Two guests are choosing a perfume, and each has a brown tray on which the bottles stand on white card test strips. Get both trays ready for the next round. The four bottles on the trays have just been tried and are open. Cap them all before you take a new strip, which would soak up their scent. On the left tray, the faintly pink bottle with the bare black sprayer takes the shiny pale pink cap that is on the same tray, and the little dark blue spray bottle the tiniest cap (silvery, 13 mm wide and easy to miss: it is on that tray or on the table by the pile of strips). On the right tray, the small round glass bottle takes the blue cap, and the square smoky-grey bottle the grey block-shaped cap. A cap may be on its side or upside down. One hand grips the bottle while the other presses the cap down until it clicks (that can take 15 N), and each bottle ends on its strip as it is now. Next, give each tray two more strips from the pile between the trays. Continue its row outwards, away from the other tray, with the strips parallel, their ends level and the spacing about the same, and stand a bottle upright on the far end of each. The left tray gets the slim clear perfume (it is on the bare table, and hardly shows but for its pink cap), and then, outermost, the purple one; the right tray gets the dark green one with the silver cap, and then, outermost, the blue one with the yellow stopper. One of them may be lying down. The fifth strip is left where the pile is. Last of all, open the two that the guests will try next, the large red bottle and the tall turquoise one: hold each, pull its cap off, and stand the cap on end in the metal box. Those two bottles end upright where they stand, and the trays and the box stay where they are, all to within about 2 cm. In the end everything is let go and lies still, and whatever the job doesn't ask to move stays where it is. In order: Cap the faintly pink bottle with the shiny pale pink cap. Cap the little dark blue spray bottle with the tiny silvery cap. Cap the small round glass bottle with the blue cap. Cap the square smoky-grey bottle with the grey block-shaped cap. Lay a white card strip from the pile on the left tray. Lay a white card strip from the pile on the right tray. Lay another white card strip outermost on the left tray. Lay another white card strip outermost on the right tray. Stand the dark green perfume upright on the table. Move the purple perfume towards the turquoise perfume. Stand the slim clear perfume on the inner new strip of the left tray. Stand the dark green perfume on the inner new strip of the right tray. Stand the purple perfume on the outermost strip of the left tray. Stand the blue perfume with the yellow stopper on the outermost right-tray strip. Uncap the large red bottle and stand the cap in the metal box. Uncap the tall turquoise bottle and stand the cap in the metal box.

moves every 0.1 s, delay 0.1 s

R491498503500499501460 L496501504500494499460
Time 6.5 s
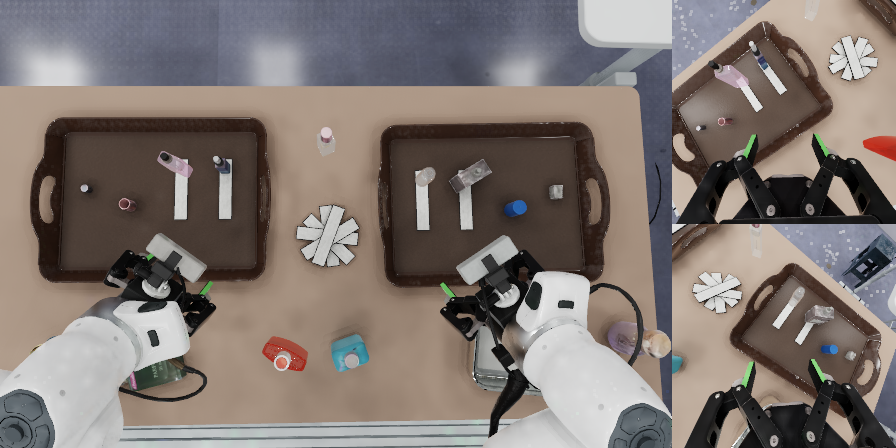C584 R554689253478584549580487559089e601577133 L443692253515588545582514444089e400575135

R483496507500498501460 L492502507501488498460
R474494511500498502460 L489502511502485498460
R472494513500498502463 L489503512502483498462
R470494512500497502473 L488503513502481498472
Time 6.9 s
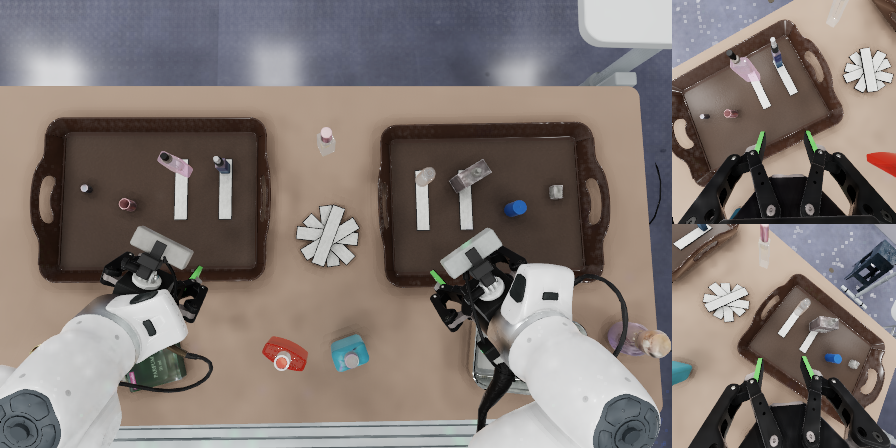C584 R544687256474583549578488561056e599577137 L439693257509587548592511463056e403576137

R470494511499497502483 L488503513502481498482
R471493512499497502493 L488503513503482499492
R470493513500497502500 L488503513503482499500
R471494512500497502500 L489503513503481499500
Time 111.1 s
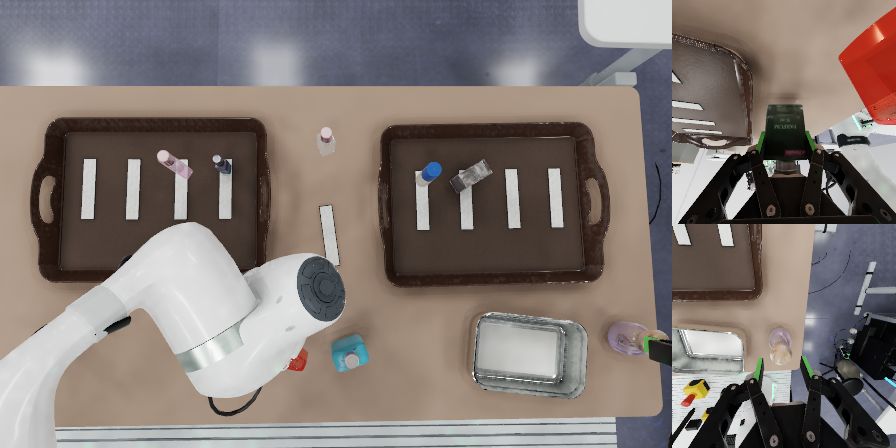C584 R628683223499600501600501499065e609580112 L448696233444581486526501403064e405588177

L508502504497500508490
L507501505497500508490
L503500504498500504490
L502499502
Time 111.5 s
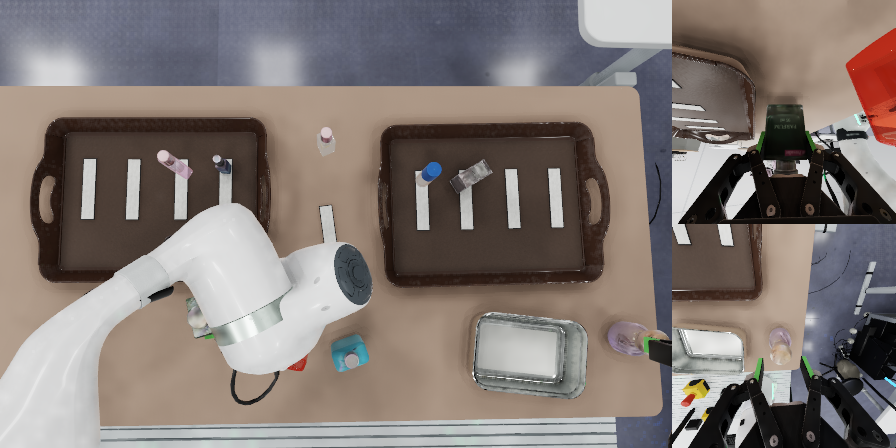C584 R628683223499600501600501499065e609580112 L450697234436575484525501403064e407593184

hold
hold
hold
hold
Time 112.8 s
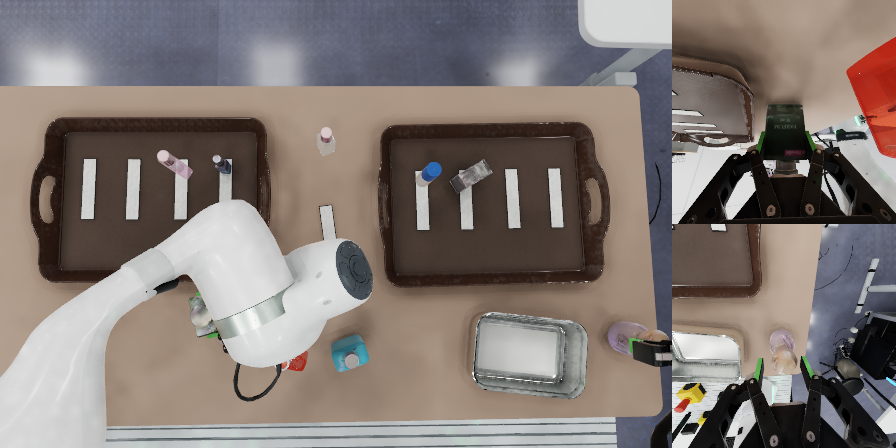C584 R627691222500600500600500499065e609579115 L450700234436575483526499403064e407594187

R501510501 L500504501
R501507501501500500460 L500504501
R501503501501500500460 L500502501
R501499500500500500460 L501501501500500501514
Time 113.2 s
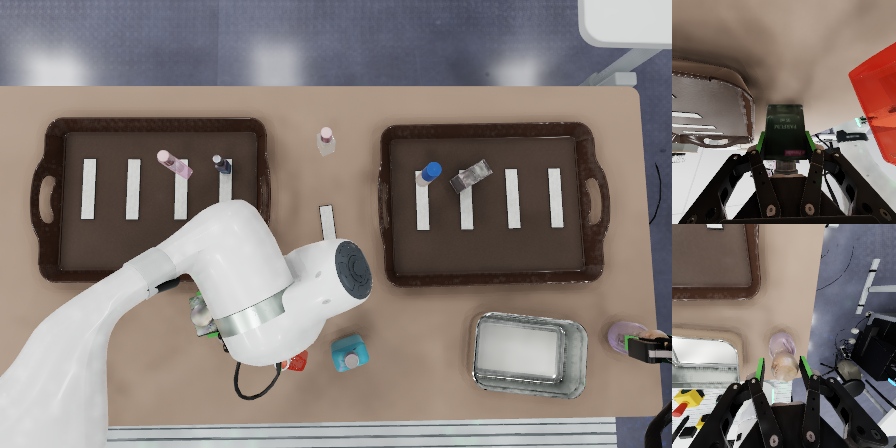C584 R627693222500600501600500499052e609579116 L450701234436575483526499403064e407595187

R501500500500500500460 L500501501500500501514
R500500500500500500460 L500501501500500500514
R500500500500500500460 L500501501500500500508
R500500500500500500460 L500501500
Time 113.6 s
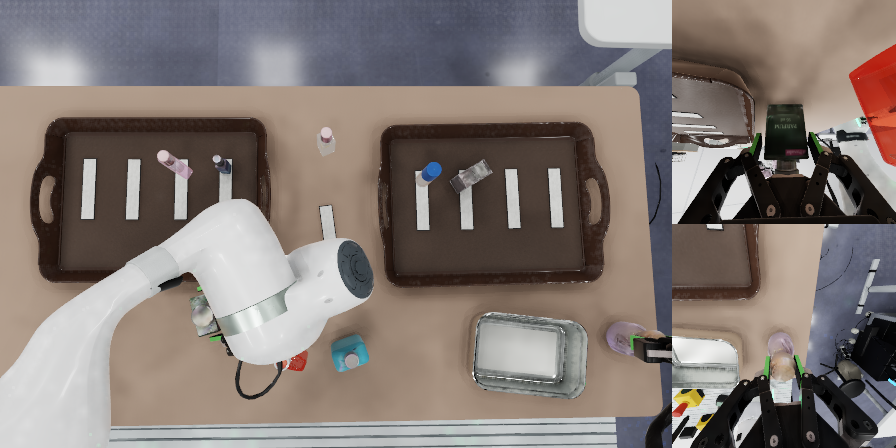C584 R627693222500600500600500499042e609579116 L450701234436575483526499403078e408595187

hold
R500498500 L500486500
R500495500 L500471500
R500493500 L500459499
R500493500 L500474498
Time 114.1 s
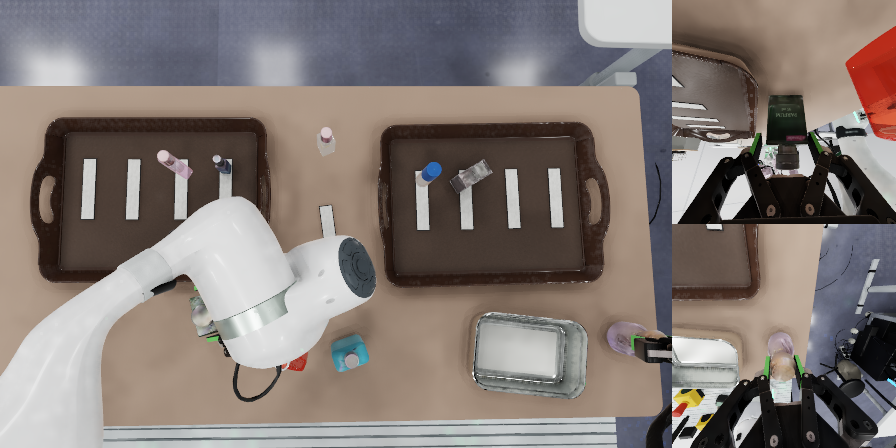C584 R627692222500600500600500499042e609579115 L450691234436575483525500403078e408593184

R493485500500497501490 L501480500500498499470
R487476500500493501490 L503475503500497498470
R478468500500490500490 L507476509501493496473
R476471499500488500490 L510488512501491495483
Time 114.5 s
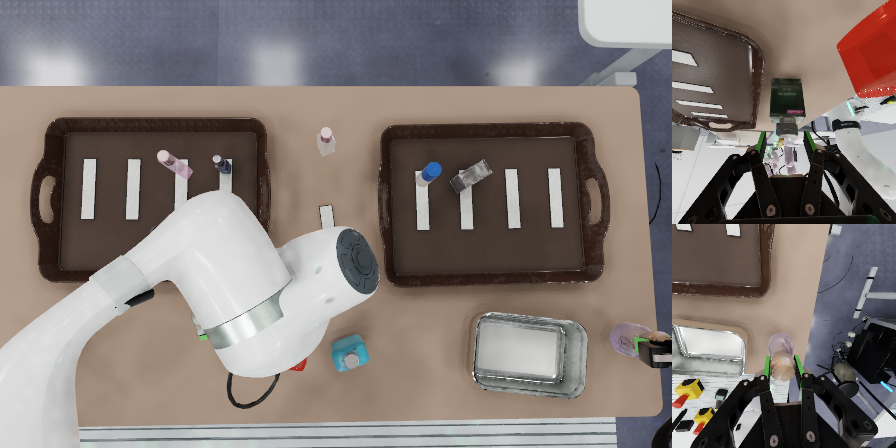C584 R623683222500600501600500508042e609580112 L452681236439577482530501405055e408591182

R476477500500489500490 L509503512500490494493e502506509
R476480500499488501490 L513503518502488493500e502509511
R473481499499486501490 L518498521504485492500
R469488499500485501490 L519498523504483492500
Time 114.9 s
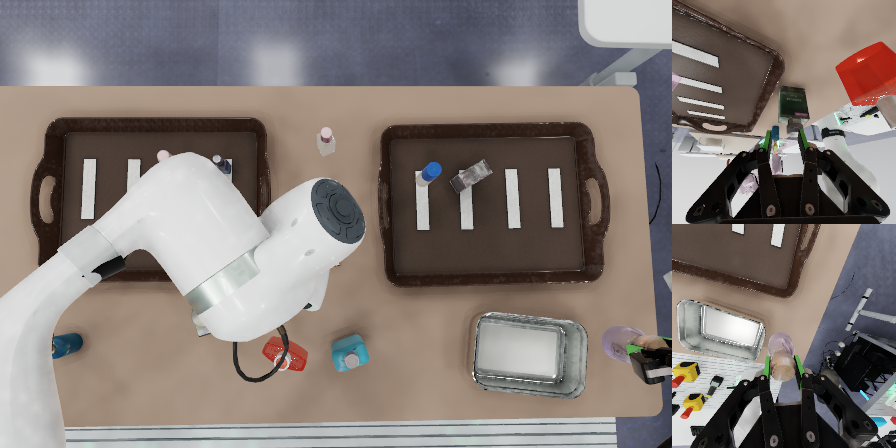C584 R612675222500600500596500528042e610581108 L457681243451583475547501412047e407593185

R469495499500484500490 L518503525504483491500
R468500499500484500490 L519502524505484492500
R467500500500484500490 L519499523506484493500
R468499501500484501490 L519500523506483493500
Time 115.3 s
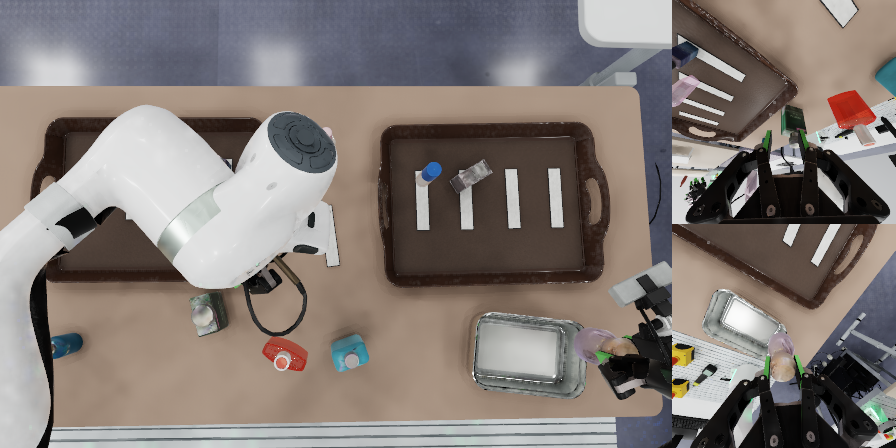C584 R599674222500600500586499551042e612582108 L464682254468590471567500426047e406597190

R469499500500484501490 L519501524507483492500
R469499501500483501490 L518500524507484493500
R468499501500483500490 L518500524507484494500
R468499501500484500490 L518501524507483495500
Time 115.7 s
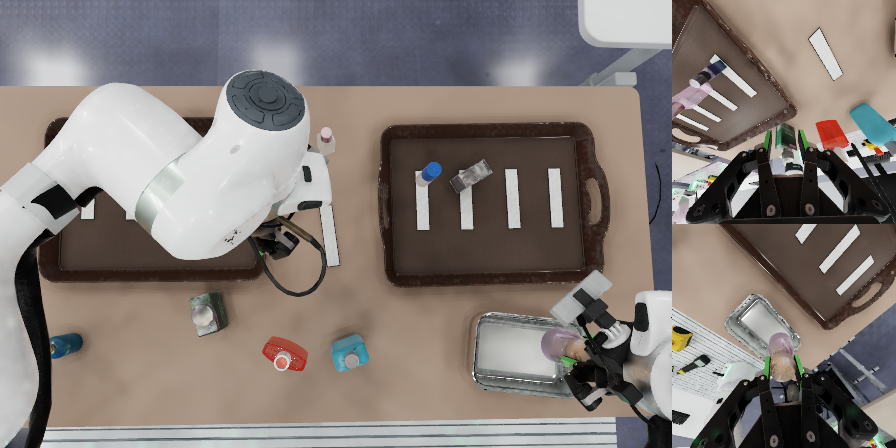C584 R586674221500600500570500571042e613581110 L471682265484596475584500445047e406599192

R468499501500484501490 L519502525508483495500e505501501
R468498501500484501490 L518500524509484496500e506499498
R468499501500484500490 L518500524509484496500
R467499501499484500490 L517500524509484497500
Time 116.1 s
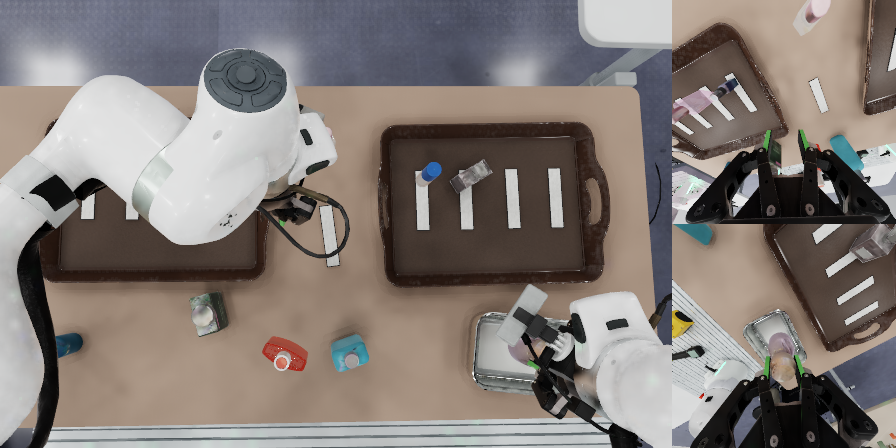C584 R573674222500600501551499586042e613580114 L479682275495599485595500468047e408600193

R467499501499484501490 L517501525509483497500
R469499502500484501490 L518501525510483498500
R469499501500484500490 L518500525510484499500
R468503500500484500490 L517500525510484500500
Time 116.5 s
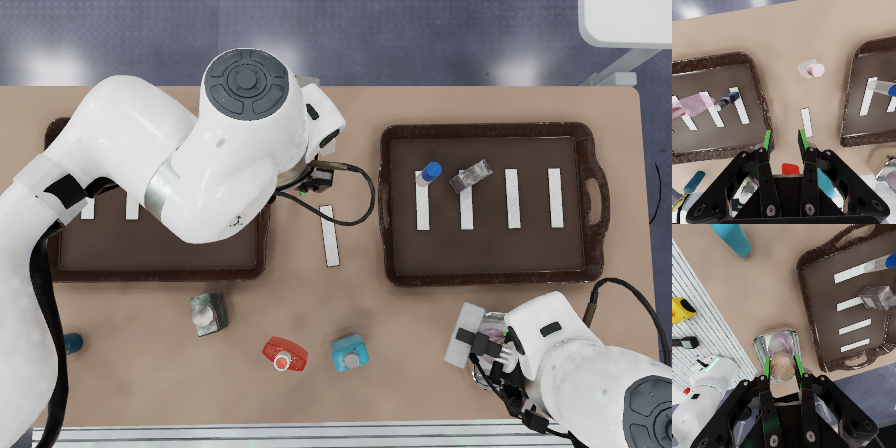C584 R560675221500600500528500596042e612579120 L485682286500600499600500493047e411602194

R468506501500484501490 L517501526509484500500
R471511501500485501490 L517501527510484501500
R472514500499486500490 L516500527510483501500
R472515501499487500490 L517500526510483502500
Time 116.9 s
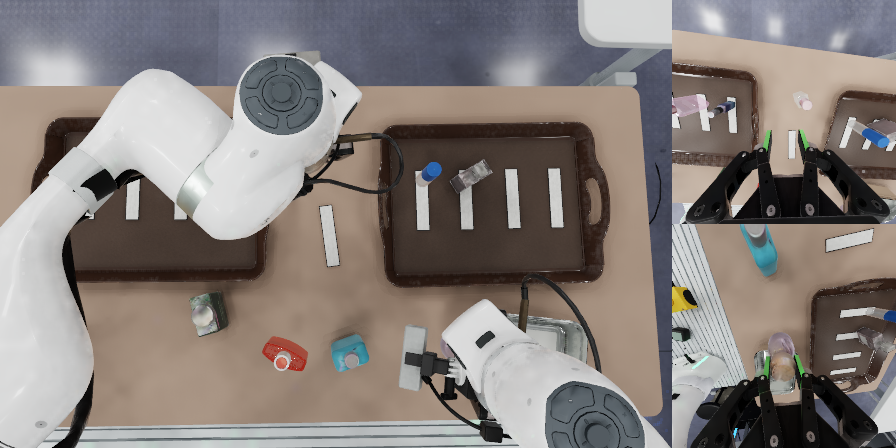C584 R548679221500600500504500600042e608578126 L492683296498599513598500518047e417606195

R473514502500487501490 L516501525509484502500
R484508501500492501490 L510501517505491502500
R487506500500494500490 L507501511503494502500
R486506500500493500490 L504499511503493501500
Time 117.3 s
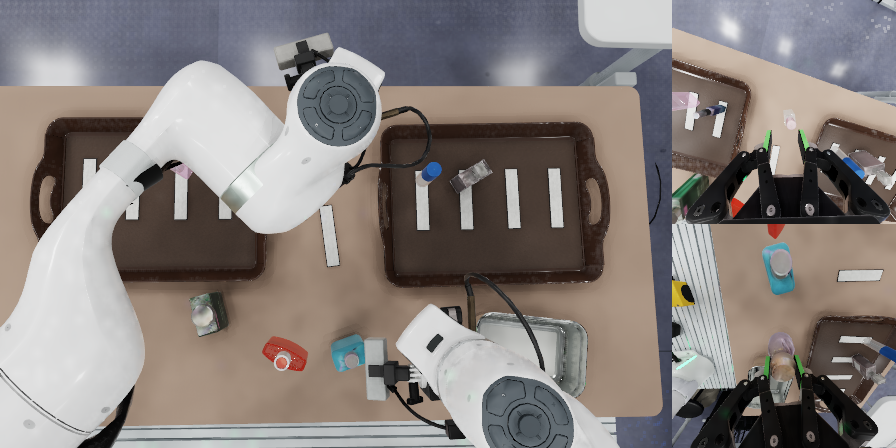C584 R540684222500600499490501600042e604577131 L497683304492597521594500533047e424611198

R483508501500493500490 L506501511504494501500
R488507501500494500490 L506502508503495501500
R492503501500496501490 L502500505501497501500
R492503500500497501490
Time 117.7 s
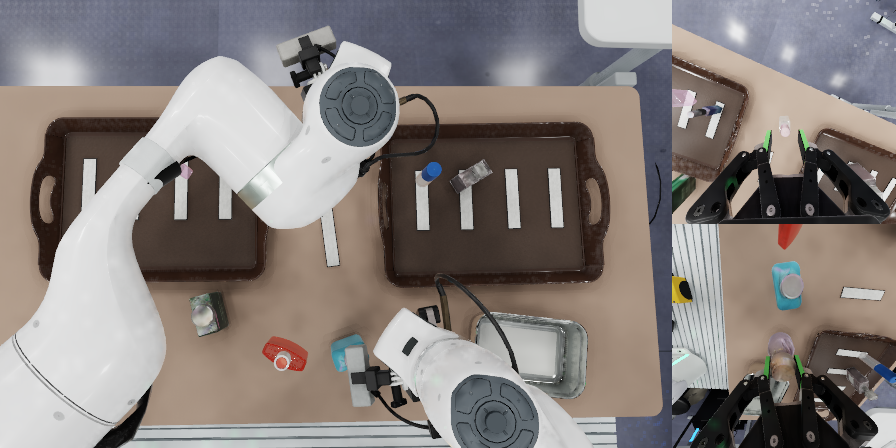C584 R535687222500600500481500598042e602577134 L499684307489596524592500540047e427615198

R493504500500497500490
R493504500500497500490
R493503501500497500490
R493502501500497500490
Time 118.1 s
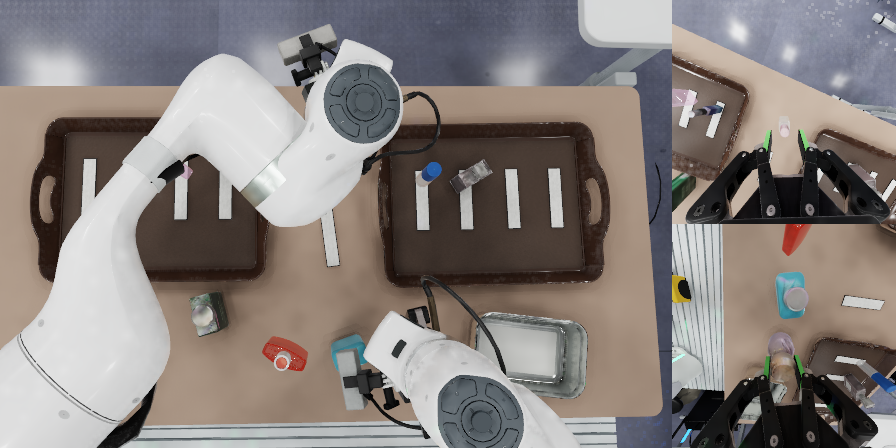C584 R533689221500600499477501597042e600577136 L499684307489596524592500540047e427615199

R495502501
R497500501
hold
R500498501
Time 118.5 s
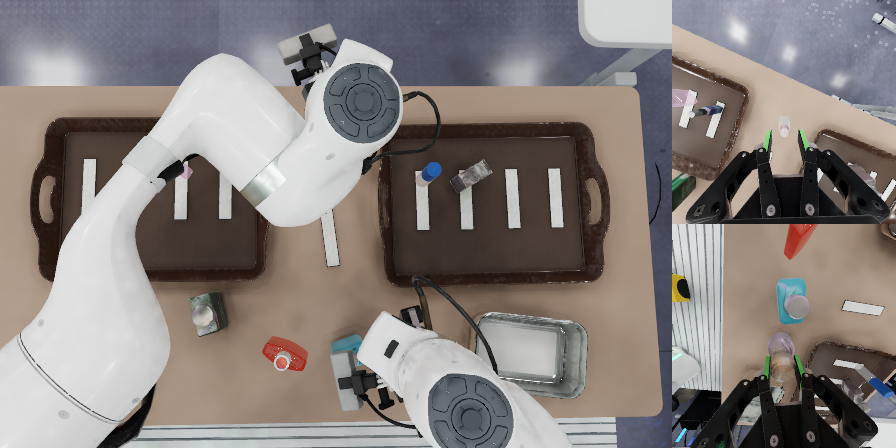C584 R531689222500600499475501597042e600577137 L499684307489596524592500540047e427615199

hold
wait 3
R500504499 L500512499
R500509499 L500524499500501500500
R499510500 L501530500
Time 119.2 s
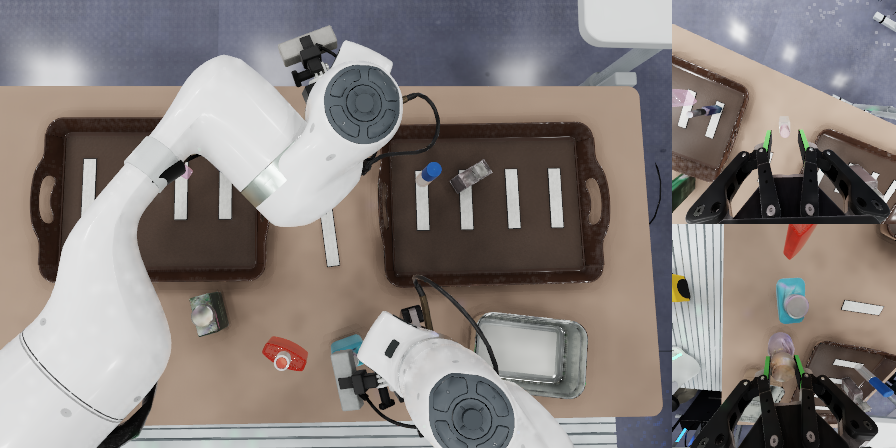C584 R532690221500600499475501597042e599577137 L499688307489597524592501539047e427616199

R499508502 L499525501
R499505501 L499515501501501500500
R500504501 L500510500
R500503501 L499508500
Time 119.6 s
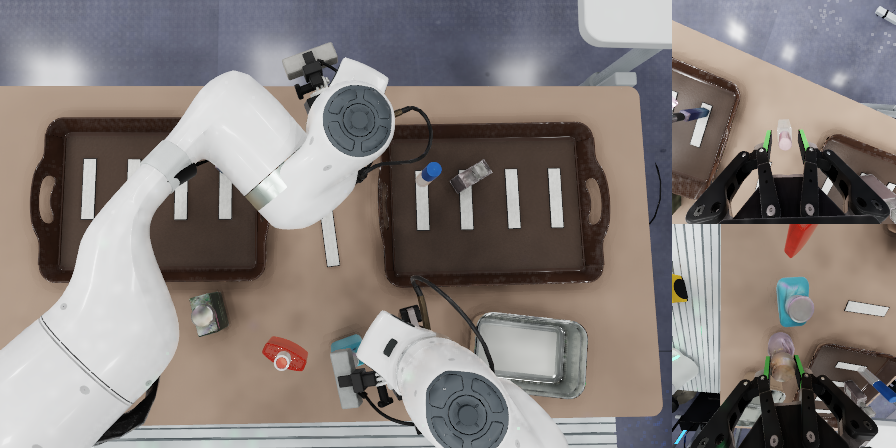C584 R531693221500600499475501597042e599577138 L499696307490596524592500538047e427617200

R499502501 L499508500
R499501501500500500514 L499505501500500500460
R500501501500500500514 L500502500500500500460
R500501501500500500514 L500499500501500500460
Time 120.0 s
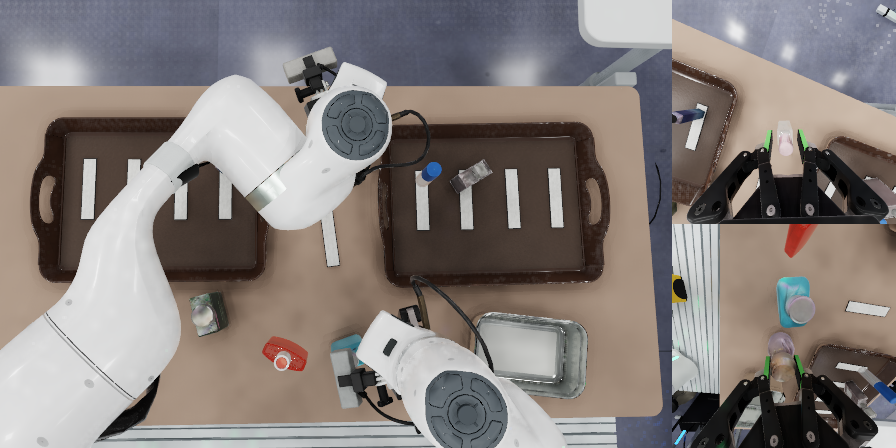C584 R531693222500600499475501597048e599577138 L499699307490597524592500538035e427618201

R500501501500500500508 L500500500501500500466
L499500500500500500475
L499500499500499500475
R498485500500500501528 L499500499500500500475
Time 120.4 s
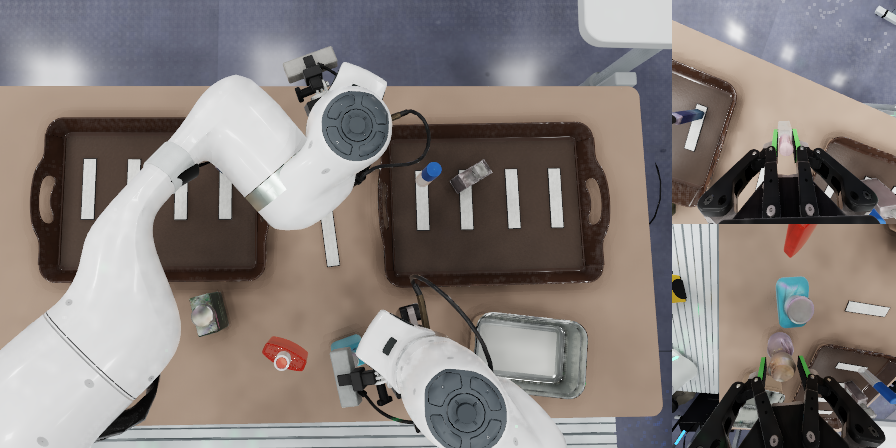C584 R531693222500600499475501597056e599577137 L499699307490596524592500538025e427618201

R496470501500500501528
R497471499500500500525
R489484498499500501516 L500496500
R480495501499500502506 L500492500
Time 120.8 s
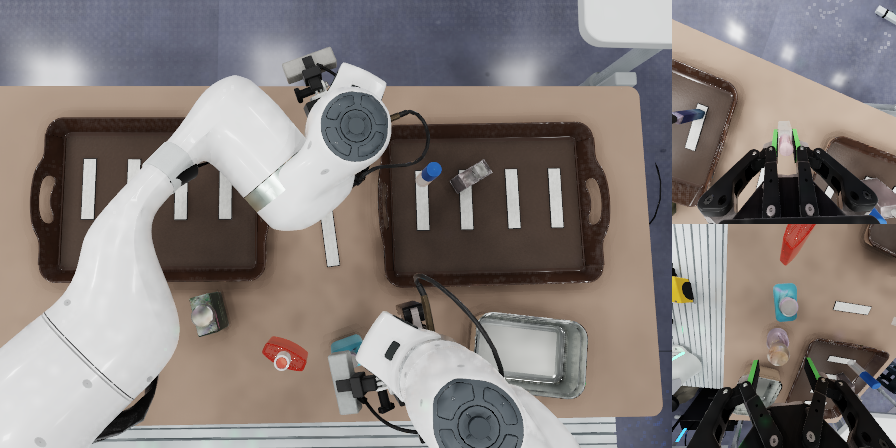C584 R529684222499600500475500597085e600577136 L499698307490596525592500538025e426617200

R472491504 L494484499500499500490
R471488504498500502500 L488480499
R470488502498500503500 L480480497499497500490
R470489503498500503500 L475483495499497500490
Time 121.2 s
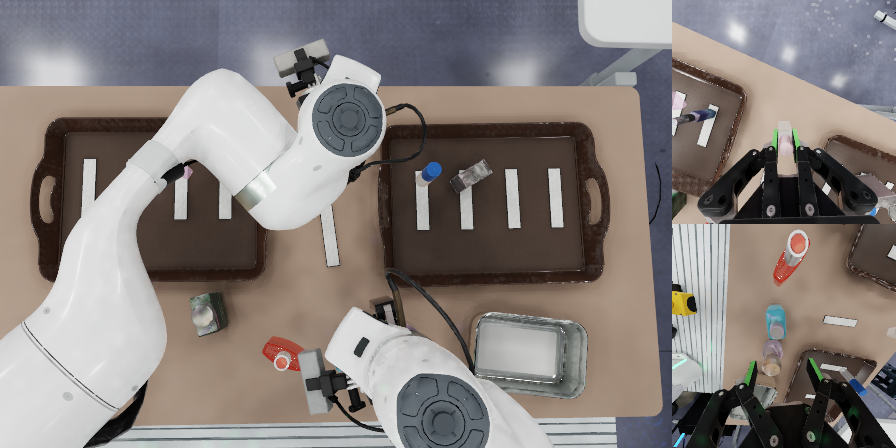C584 R517679224495600499475500597085e596578140 L494691307489596524592500540025e423613198

R470491503499500503500 L473485495500497500490
R469493503 L474484495500497500490
R469496504499500503500 L474485495500496500490
R468498504498500503500 L474485496500496500490
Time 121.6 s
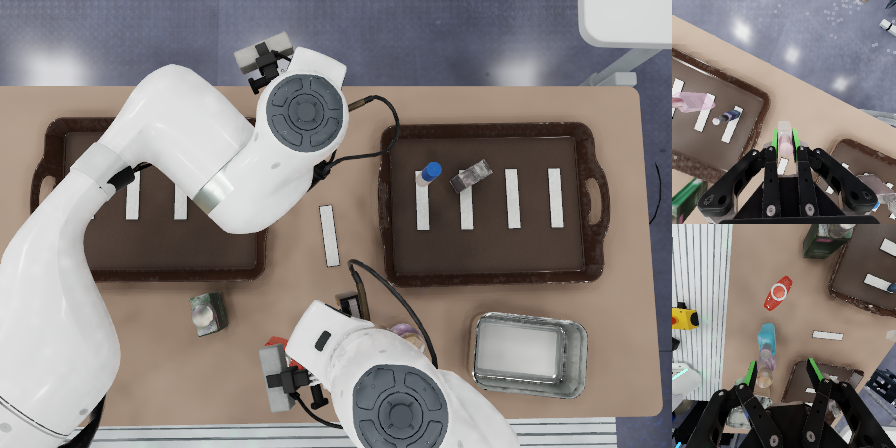C584 R505676226491600498475500597085e590579145 L483685305487596524589501545025e417605194

R468500504498500503500 L473485496500497499490
R469501504498500503500 L474485495500497499490e491482484
R468500503498500503500 L473487495500497499490e493483484
R468500504499500503500 L474487495500497500490
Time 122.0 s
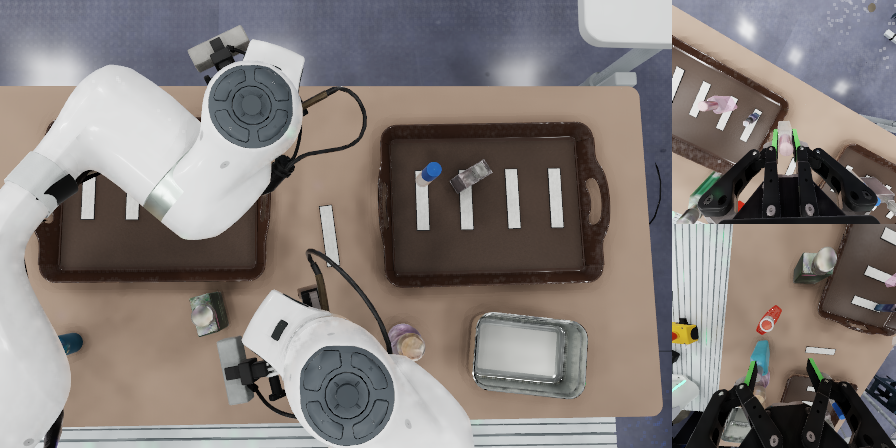C584 R492677228487599496475501597085e583581151 L471678304487596523587500550025e412598189

R468500504499500503500 L473487496500497500490
R468501504499500503500 L472487497500497500490
R469500505499501503500 L472487496500497499490
R468501504499501503500 L473487496500496499490
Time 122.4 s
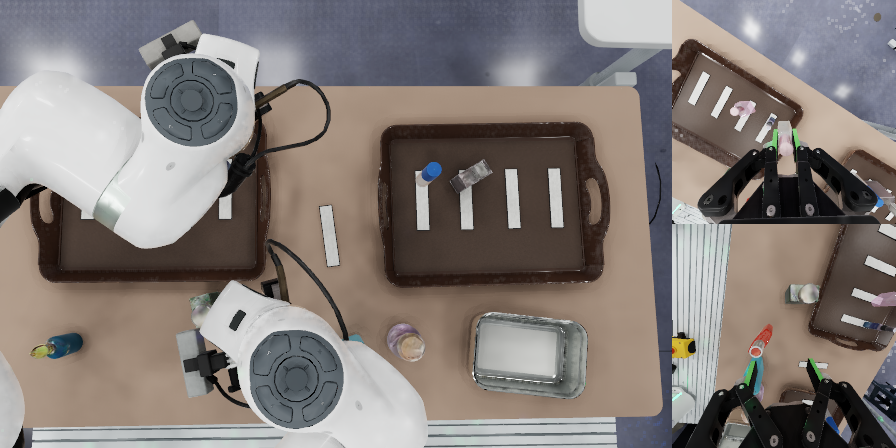C584 R479677230483598496475500597085e577585157 L459673302485596523584500554025e409593184

R467502503498500503500 L472488496500496500490
R468502504498500503500 L472489496500497500490
R468503505 L472491495500497500490
R469503503499500502500 L470491496500497499490
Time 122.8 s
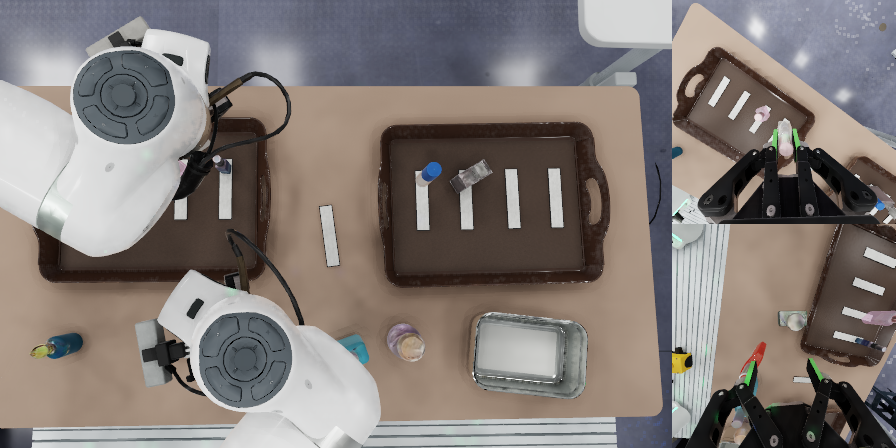C584 R466678232479598494475500597085e570590162 L447669301484596522581501559025e406589179

R468503503499500503500 L471494496500496499490
R470503505499500503500 L471497496500496499490
R474503504499500503500 L471500496500497500490
R478503502 L470502496500497500490
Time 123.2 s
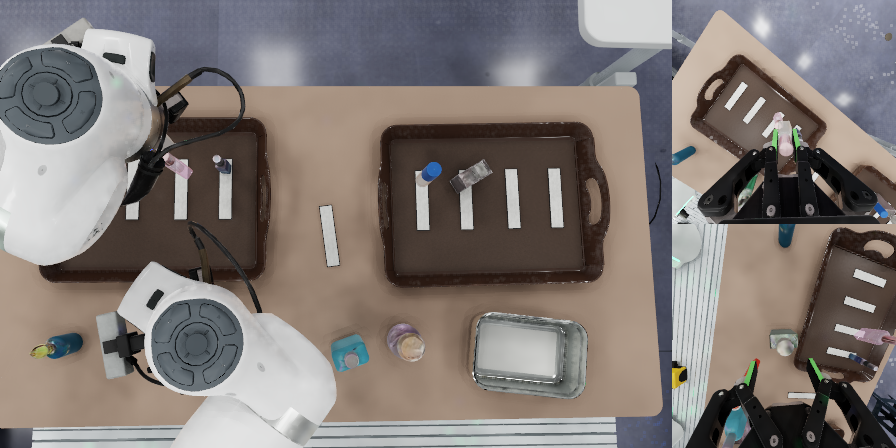C584 R453680234476597494475500597085e563595167 L434667299483596520577501563025e403586174

R489500500 L473509497500497500490
R496498500 L477516497500497499490
L482522498
L483524499501498499490
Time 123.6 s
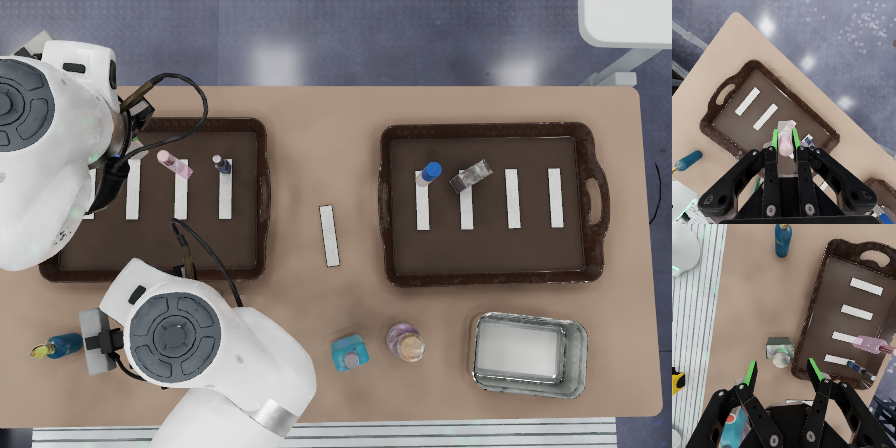C584 R450681234475597493475500597085e561598168 L423674298482597519574501567025e401585172

L485525499
L487525499501498500490
L493515501
L494512502
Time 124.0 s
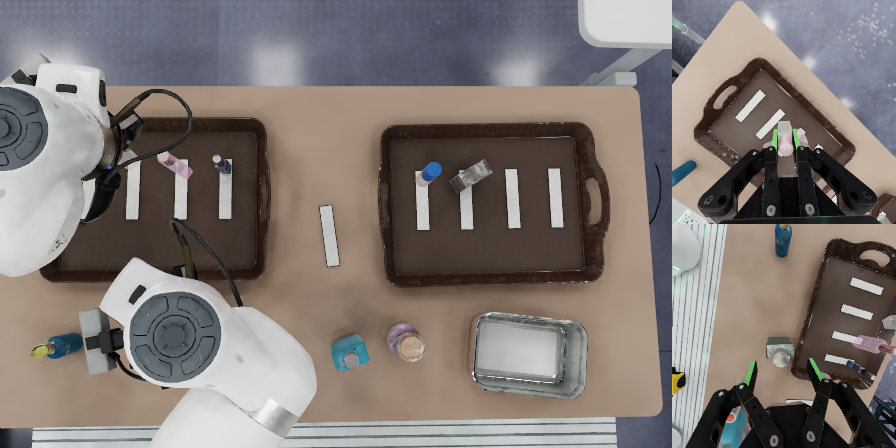C584 R451680234475597493475500597085e561598168 L418684297482596519573500569025e400585173

L493511501500499500490
L492515501
L495512502
L497508501
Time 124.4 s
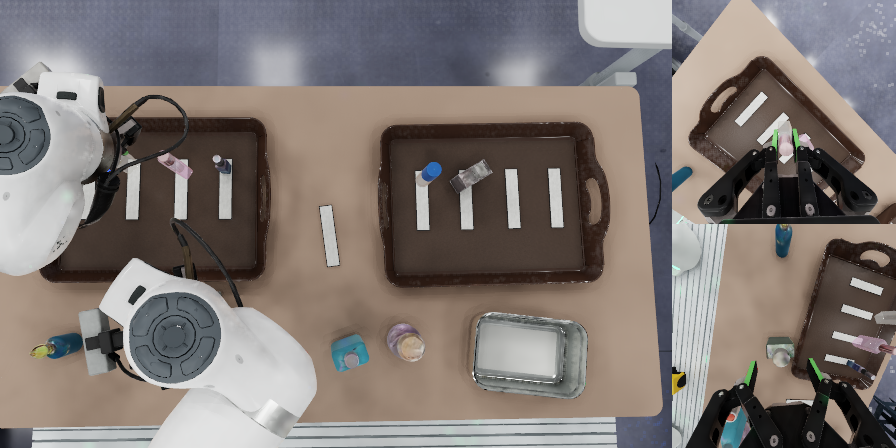C584 R451680234475597493475500597085e561598168 L415689297482597519572500569025e399586175

L497506501501499500490
L496506502
L497506502
L497506501
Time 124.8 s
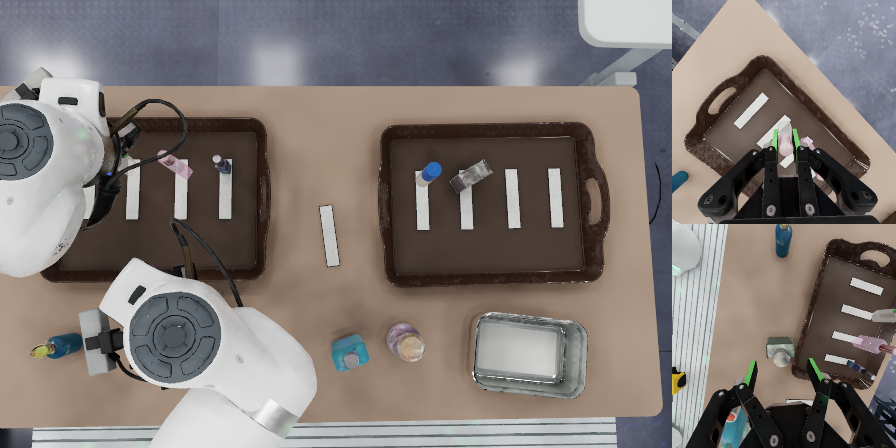C584 R451680234475597493475501597085e561598168 L414692297482596519572500570025e398586175

L497506501
L498503502
L499501502
L501499502
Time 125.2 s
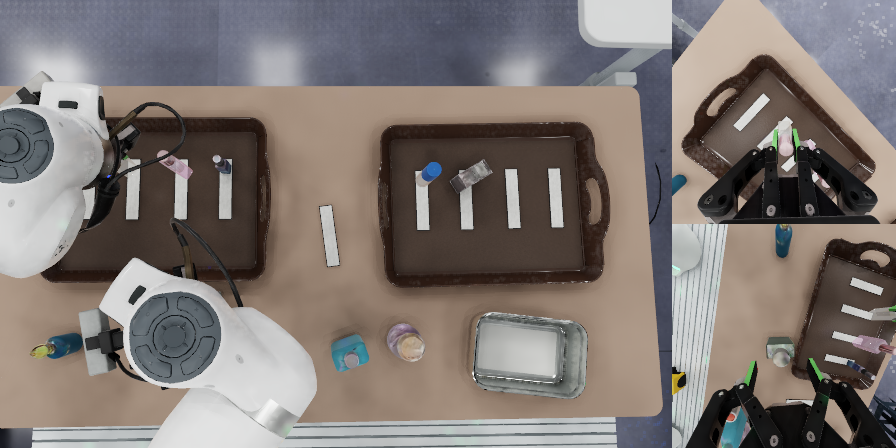C584 R451680234475597493475501597085e561598168 L413694297482596519572500570025e398586176

L501499502
L501499502
L500499502
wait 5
R498513499499498501500 L500505500500499501490
R497526498499496501500 L500509500
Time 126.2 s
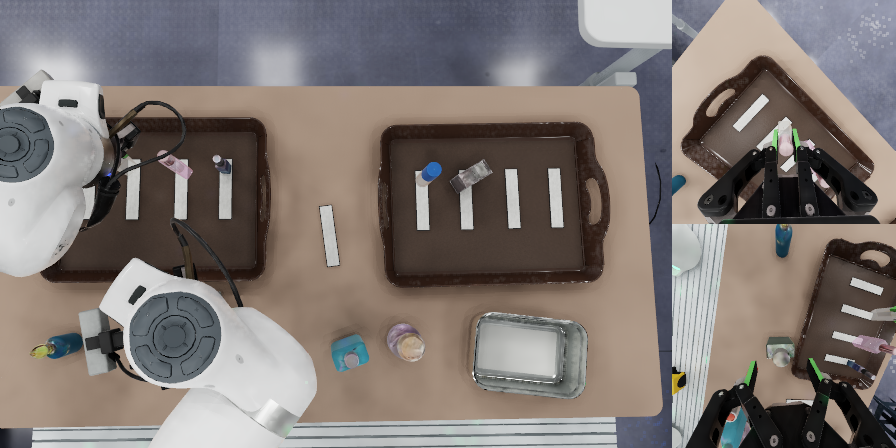C584 R451681234475597492474501597085e560598169 L413694297481596519571500570025e398587176

R496534500 L500510501
R497530501 L500506501
R499518500 L499503500
R499512500 L501503500
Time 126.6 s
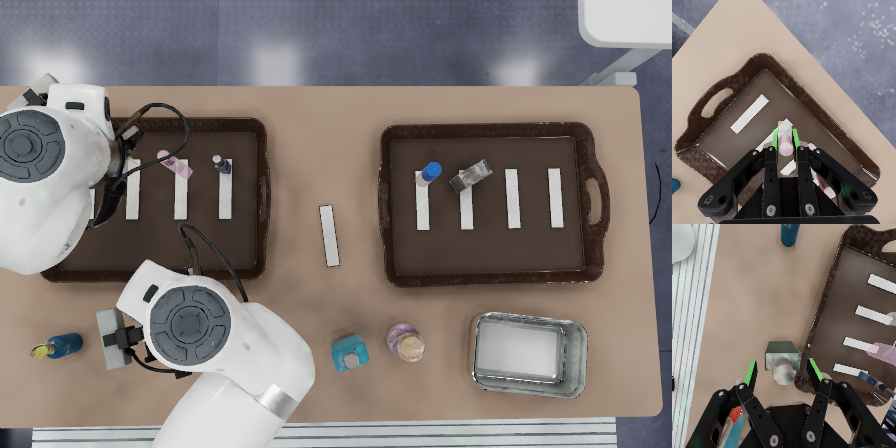C584 R450694233475596491472501596085e559601171 L413697297481596519571500570025e398587178

R498510501 L500503500
R498511501
R499507501500500500460 L500500500500500500514
R499501501500500500460 L500500500500500500514
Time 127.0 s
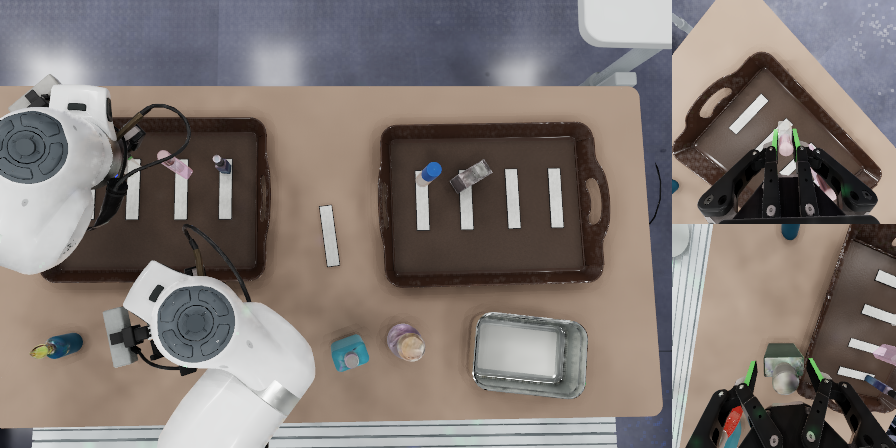C584 R450697233475596491472501596082e558601171 L413697297481596519571500570025e398588178

R499499501500500500460 L500500500500500500514
R500500501500500500460 L500500500500500500507
R500501500500500500460
R500501500500500500460
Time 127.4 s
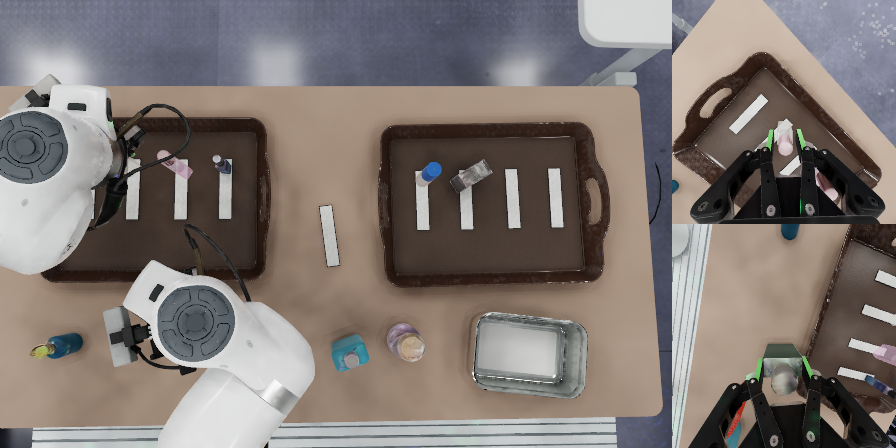C584 R450697233475596491472501596064e558601171 L413697297481596519571500570039e398587177

R500501500500500500460 L500485499
L500470499
L500463498
R500497500 L507473493498500499526
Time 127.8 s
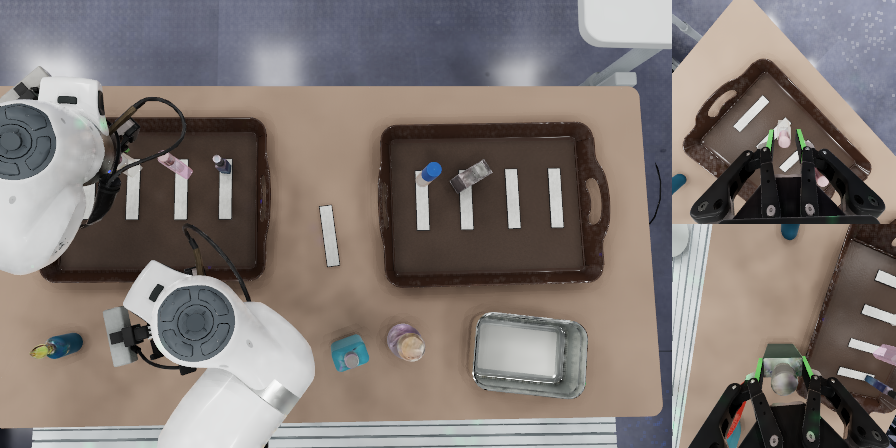C584 R450697233475596491472501596064e558601171 L413687297480596520571500570039e399586175

R500493500 L513485490498500498526
R505483503 L510492493499500499524
R511474506 L503496496500500500514
R520471509500501500490 L499501499500500500505
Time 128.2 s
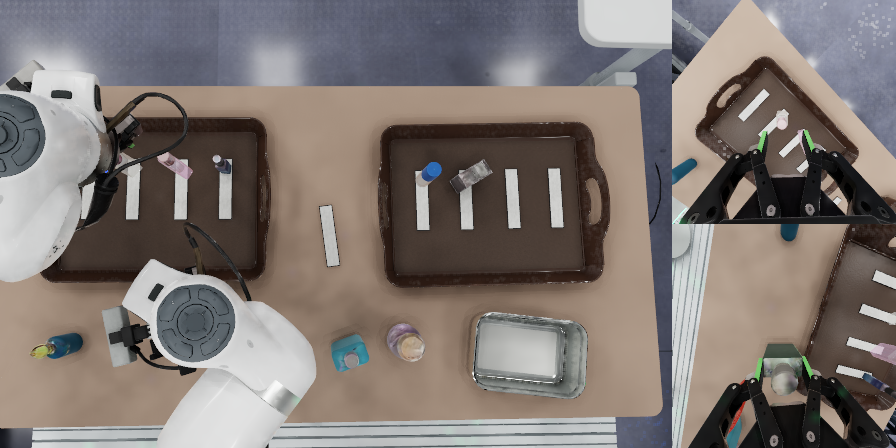C584 R452692235475596492472501596064e560600171 L417683295481596518571500571066e400584172

R525475510500502500490
R515486505
R515489505
R518489507500501501490
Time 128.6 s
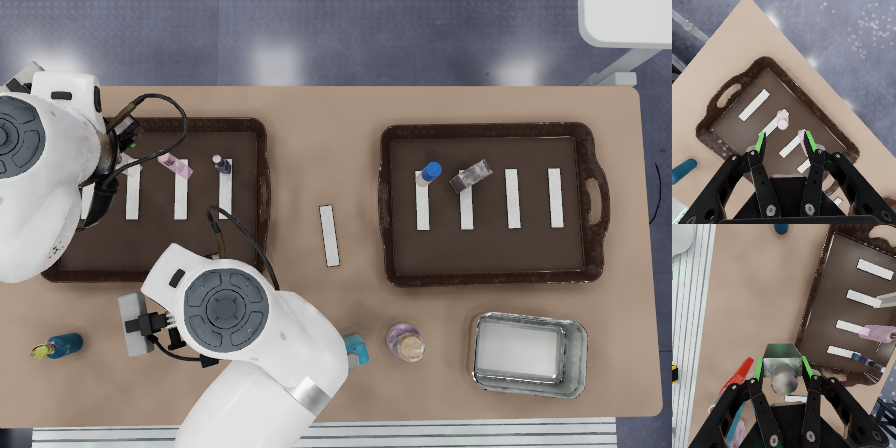C584 R460686238475597492474501597064e566595169 L416683295481596518571500571066e400584171

R529487513 L511497493499500499500
R530488513500502501490 L522495486
R526493510 L529494480498500499500
R525494510500501500490 L527495480
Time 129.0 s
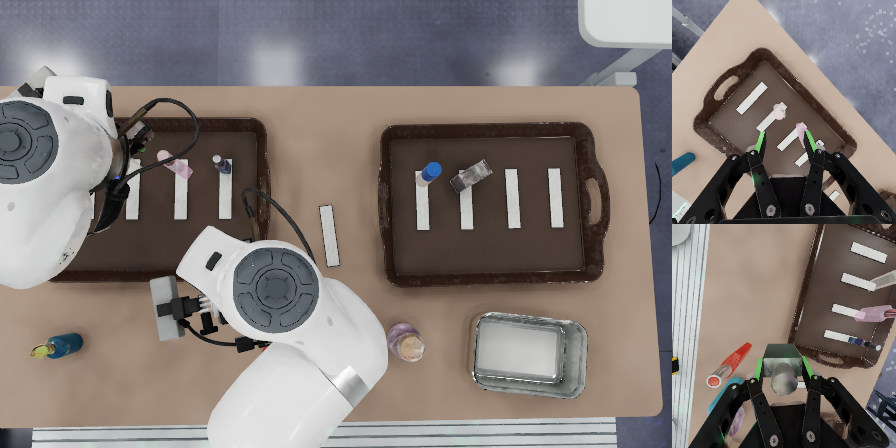C584 R472683243475597493477501597064e571591167 L424682291482597517571501570066e401583170

R527492512500502501490 L525498482498500498500
R528492511 L526498481
R528492511500501501490 L526498480499499498500
R527492511500502500490 L527497481
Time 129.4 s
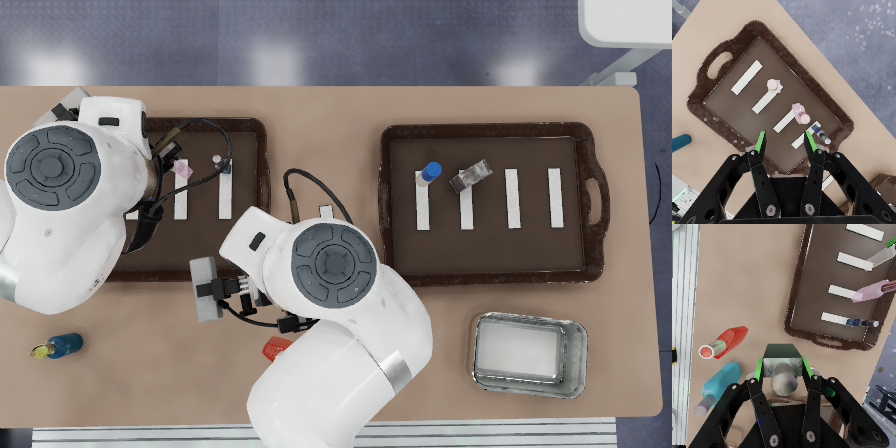C584 R484681249474596493479501598064e576589166 L435681284484597516571500570066e404582166

R527492511 L526498481498500499500
R527492511500501501490 L526498482
R527492511500502501490 L526497482498500498500
R528492511 L526497482
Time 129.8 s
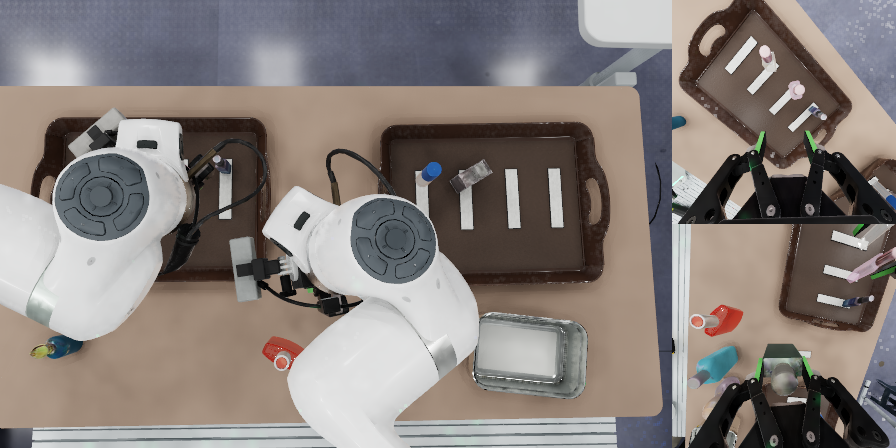C584 R496679254474596494482501598064e580587164 L447680277486598514571500570066e406581163

R526492511500501500490 L526498481498499498500
R526493512500502501490 L526498481
R527493512 L526498481
R527492511500501501490 L525497482499500499500
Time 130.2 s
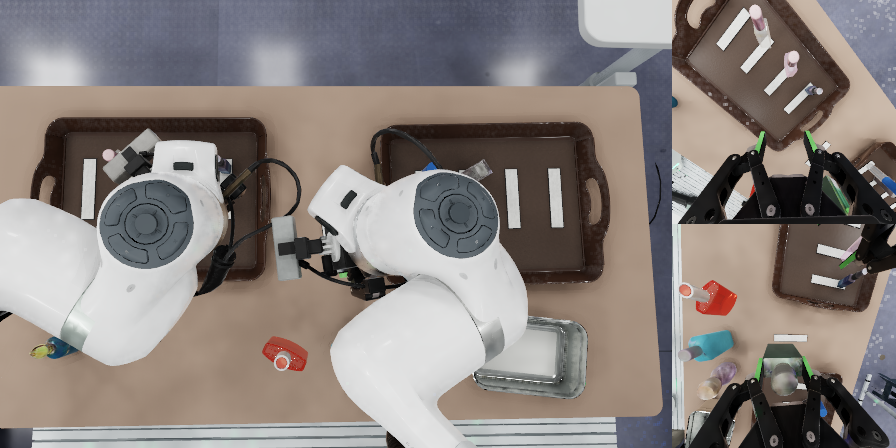C584 R507677259474596495485501599064e584585163 L458679269487598512571500570066e408580160

R527492511500502500490 L526498481
R526492511 L526498482498500498500
R527492511500501501490 L526498481
R527492512500501501490 L526497482498499499500
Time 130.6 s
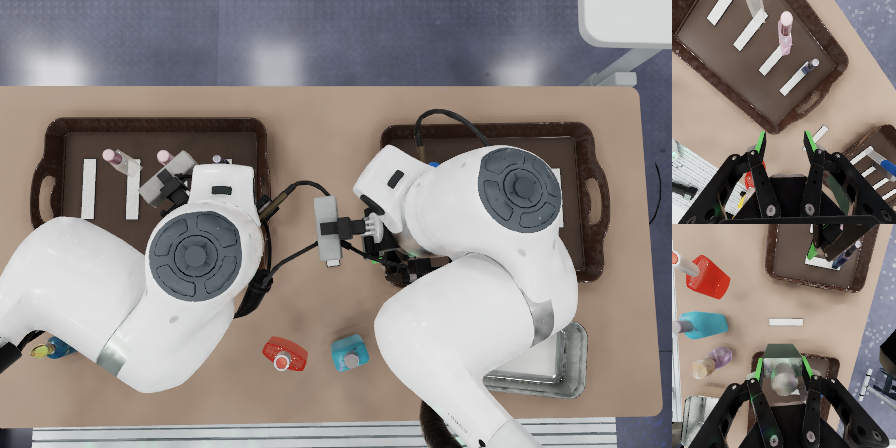C584 R519675264474597495487501599064e587584163 L469679262490599511571500570066e410580159

R527492512500502501490 L526497482
R526492511 L527497482498500499500
R526492511500501500490 L527498483
R527491512500501500490 L526498483498500498500
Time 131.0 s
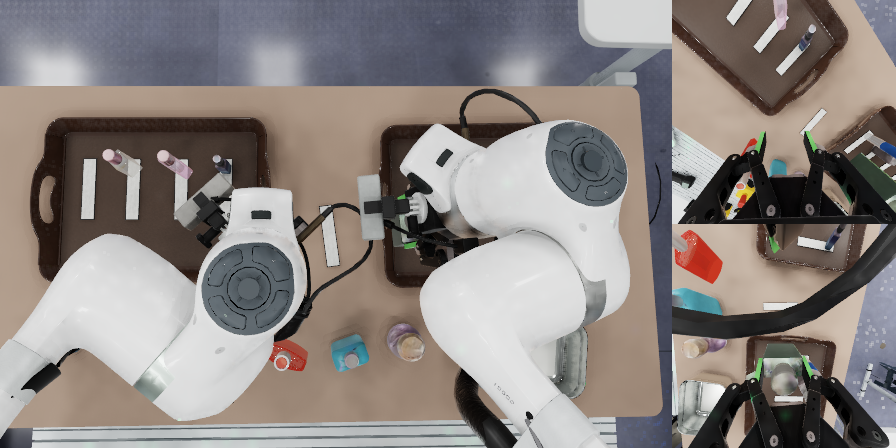C584 R531673269474596496490501599064e590584163 L480677255490599509571501570066e412580158

R527492513500502500490 L527498483
R527492512 L527499483498499498500
R527492512500501501490 L527499483
R526492513 L527498483498500499500
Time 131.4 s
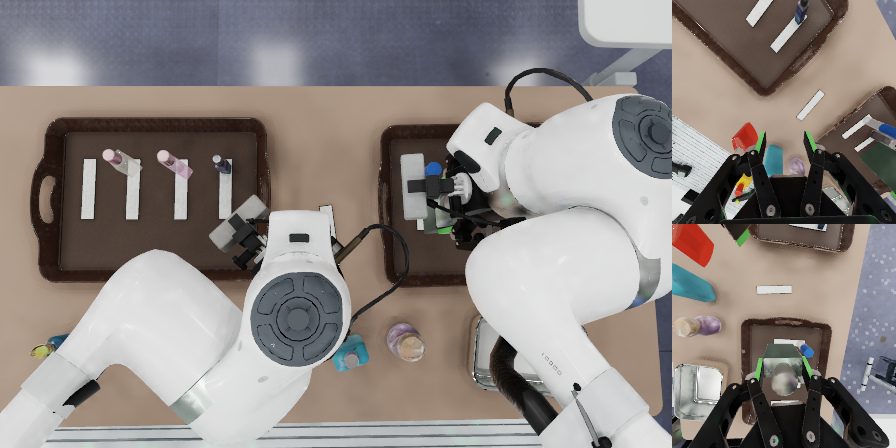C584 R543671275474597497492501600064e592584164 L491677248493599507571500570066e414580158

R526492513500502501490 L527497483
R526493513 L527497483498500499500
R526494513501501500490 L526499484
R526494513500501500490 L526499483498500498500
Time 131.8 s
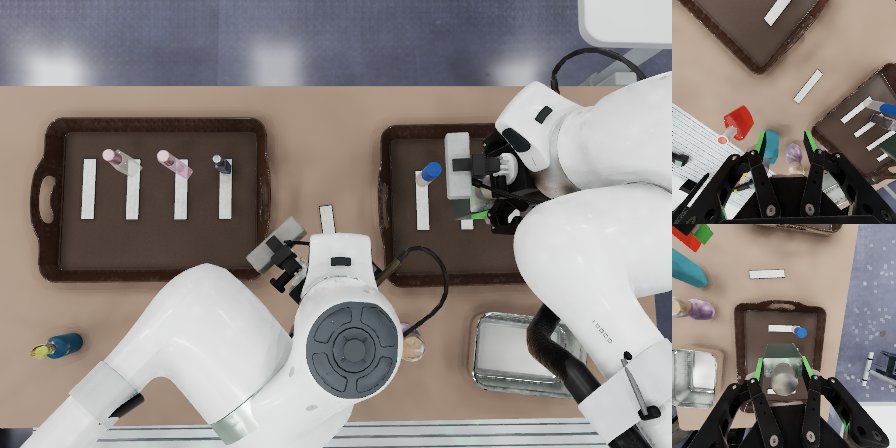C584 R555670280474597498495501600064e594584165 L502676240494600505571500570066e416582160

R526496513500502501490 L527498483
R527497514 L526498483
R526503513500501501490 L527500483498499499500
R524507512500501500490 L526502484
